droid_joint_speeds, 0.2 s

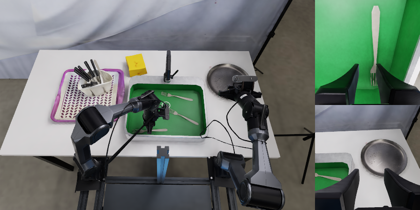R joints -4 52 -42 9 33 -11, 283 -339 266, 80 -7 -60, -8 -100 1, 39. L joints -54 108 -71 1 62 40, 209 38 71, -2 7 -100, -100 2 2, 28. Camera -170 3 974, 47 -1 -88, -2 -100 0

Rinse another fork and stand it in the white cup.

[0.00, 0.00, 0.00, 0.00, 0.00, 0.00, 0.60, -0.03, 0.05, 0.02, -0.09, -0.07, -0.04, 0.72]
